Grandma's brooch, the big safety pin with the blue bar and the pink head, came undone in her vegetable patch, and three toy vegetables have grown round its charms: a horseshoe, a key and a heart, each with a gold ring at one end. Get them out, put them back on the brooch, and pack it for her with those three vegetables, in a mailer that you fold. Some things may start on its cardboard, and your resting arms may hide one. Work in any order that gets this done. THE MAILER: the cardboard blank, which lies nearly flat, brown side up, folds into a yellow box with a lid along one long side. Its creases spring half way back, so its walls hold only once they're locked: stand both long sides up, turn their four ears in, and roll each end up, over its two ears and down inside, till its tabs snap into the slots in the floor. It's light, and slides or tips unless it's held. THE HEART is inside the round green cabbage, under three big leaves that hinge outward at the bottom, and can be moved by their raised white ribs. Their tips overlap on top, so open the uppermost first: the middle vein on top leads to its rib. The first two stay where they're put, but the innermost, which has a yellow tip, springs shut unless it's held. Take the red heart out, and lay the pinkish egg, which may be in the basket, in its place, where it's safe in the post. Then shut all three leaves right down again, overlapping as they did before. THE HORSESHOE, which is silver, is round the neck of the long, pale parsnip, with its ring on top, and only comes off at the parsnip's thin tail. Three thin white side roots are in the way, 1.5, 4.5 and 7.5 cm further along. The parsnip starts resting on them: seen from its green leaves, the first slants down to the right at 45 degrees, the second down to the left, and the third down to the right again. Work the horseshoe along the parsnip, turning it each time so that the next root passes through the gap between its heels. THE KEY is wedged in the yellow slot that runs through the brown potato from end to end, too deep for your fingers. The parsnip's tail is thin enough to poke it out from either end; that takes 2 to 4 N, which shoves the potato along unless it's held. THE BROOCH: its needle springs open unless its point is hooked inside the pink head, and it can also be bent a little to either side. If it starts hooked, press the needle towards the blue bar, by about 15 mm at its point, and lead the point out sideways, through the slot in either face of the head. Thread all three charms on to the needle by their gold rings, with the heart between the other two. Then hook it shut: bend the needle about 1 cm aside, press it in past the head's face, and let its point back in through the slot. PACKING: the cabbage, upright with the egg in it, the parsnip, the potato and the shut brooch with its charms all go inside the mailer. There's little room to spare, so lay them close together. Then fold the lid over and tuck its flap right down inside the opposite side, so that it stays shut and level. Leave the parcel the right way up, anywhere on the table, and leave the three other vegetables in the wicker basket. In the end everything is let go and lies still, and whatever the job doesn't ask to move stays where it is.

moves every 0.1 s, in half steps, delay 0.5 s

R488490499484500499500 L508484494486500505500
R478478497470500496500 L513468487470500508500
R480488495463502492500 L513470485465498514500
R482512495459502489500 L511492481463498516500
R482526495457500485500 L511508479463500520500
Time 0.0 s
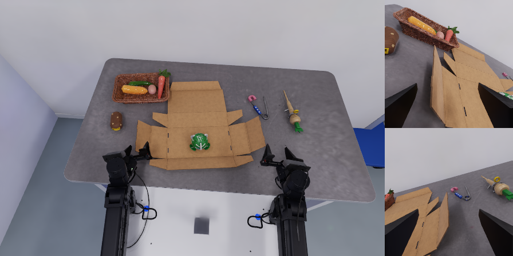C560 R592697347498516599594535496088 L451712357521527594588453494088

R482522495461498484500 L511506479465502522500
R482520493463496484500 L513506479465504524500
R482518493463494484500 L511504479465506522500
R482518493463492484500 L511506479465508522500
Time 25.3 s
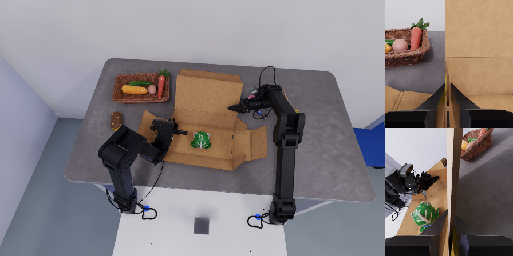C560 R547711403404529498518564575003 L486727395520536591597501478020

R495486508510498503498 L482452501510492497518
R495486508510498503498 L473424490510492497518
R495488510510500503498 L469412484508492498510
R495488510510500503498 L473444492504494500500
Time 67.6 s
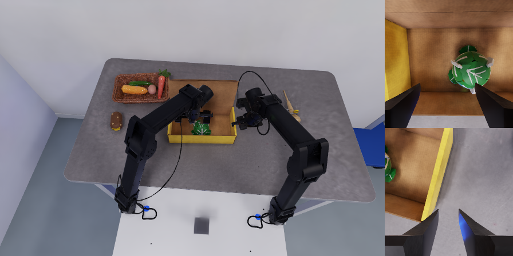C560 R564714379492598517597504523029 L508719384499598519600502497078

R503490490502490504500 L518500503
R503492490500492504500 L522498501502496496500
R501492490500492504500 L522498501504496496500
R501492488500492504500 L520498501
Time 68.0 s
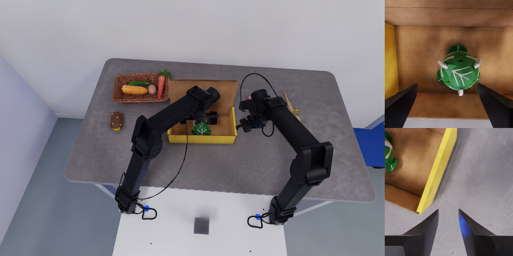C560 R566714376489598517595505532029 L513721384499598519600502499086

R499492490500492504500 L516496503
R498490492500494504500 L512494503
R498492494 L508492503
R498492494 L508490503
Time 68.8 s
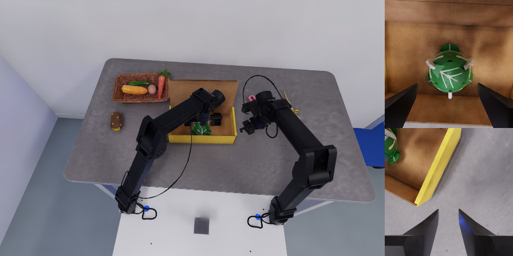C560 R568714375485597518592507539029 L518723384498598519600501502086

R496492494 L506492504
R496492494 L506490502
R496492494 L506490502
R496492494 L504492502
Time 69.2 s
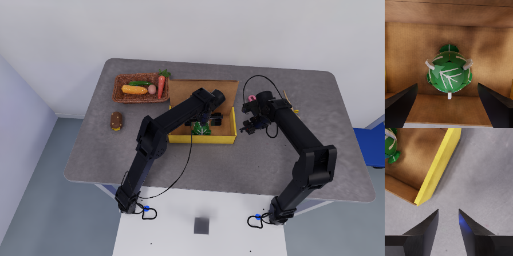C560 R568714375485597518592507539029 L518723384499598519600501502086

R496492494 L504492502
R498494494 L504492502
R498496496 L504492502
L504492502
L504494500
L502496500
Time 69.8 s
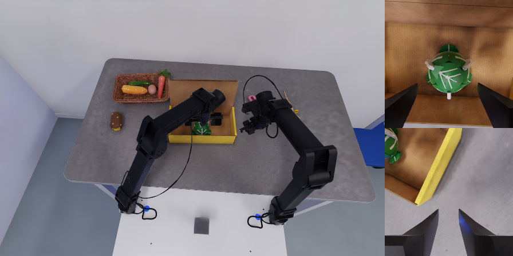C560 R568713374485597518592507540029 L518723384499598519600501502086

L502496500
L502496500
L502496500
L502496500
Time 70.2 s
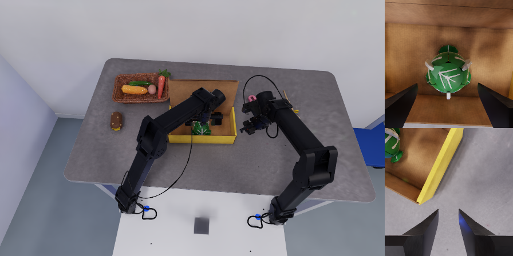C560 R568713374484597517591508540029 L518723384499598520600500502086

L502496500
L502496500
L502496500
L502496500
L500516506
L500532508
L501534510
L501530510
L500528508
L499526508
L498522506
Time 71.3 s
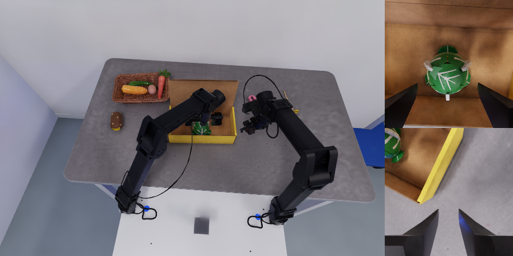C560 R568713374484597517591508540029 L519724384500598520600500502086

L498520506
L500518504
L500520504
L498520504
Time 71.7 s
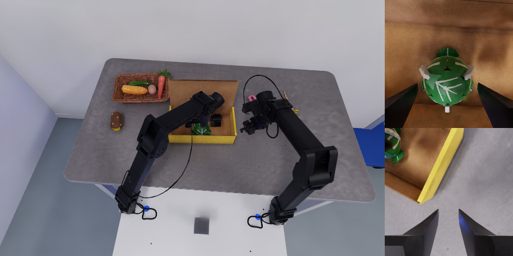C560 R568713374484597517591508540029 L519730386500598521600500503086

L500514504
L500508502498500500492
L500504500498500500492
L500500500498500500484
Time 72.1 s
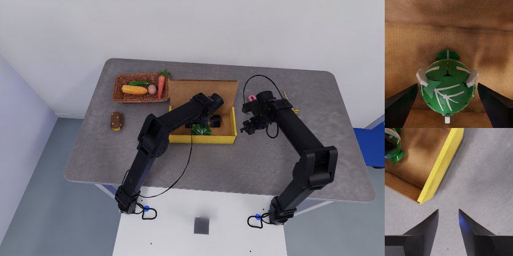C560 R568713374484597517591508540029 L518733387500598521600499504086

L500500500498500500484
L500500500500500500484
L500500500500500498492
L500502500500500498492
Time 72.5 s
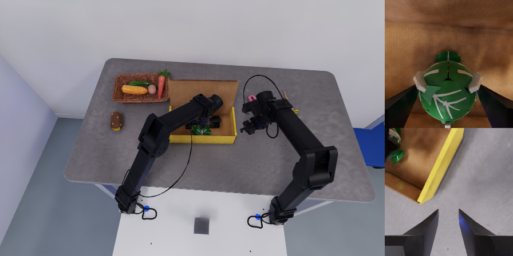C560 R568713374484597517591508540029 L518735387499598520600500504082

L500500500500500498492
hold
hold
hold
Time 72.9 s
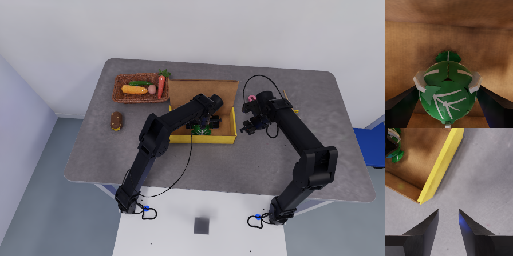C560 R568713374484597517591508540029 L518735387499598520600500504079

R496498492500490500500 L500472500
R491498485500480502500 L500440500
R487498479498474502500 L502418502
R491502483498482502500 L500438502
R489502481498480502500 L494442492502502498490
R487500479500476504500 L489434485506504496490
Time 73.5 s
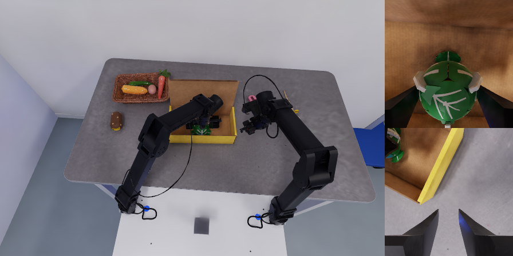C560 R568713374484597517591508541029 L518734387500598520600500504079

R485500477500472504500 L491416485510506493490
R486500475500472504500 L482428469504508498490
R484500475500470504500 L469452450496510504490
R484500475500470504500 L460464440492510506490
